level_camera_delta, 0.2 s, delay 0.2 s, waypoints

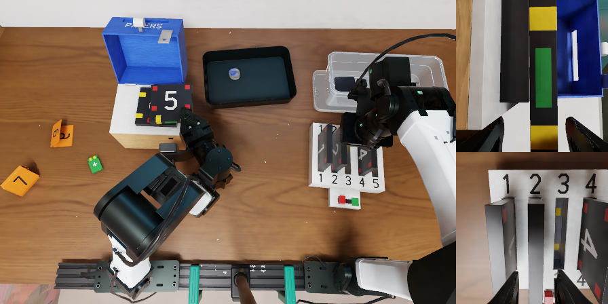R 288 631 250, 2 98 18, 99 0 -11, 24. L -104 651 315, -47 1 88, 1 -100 1, 44. Camera 786, 0 95 32, 100 0 0

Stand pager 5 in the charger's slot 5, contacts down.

R500499500501500500499 L500496514500502500501
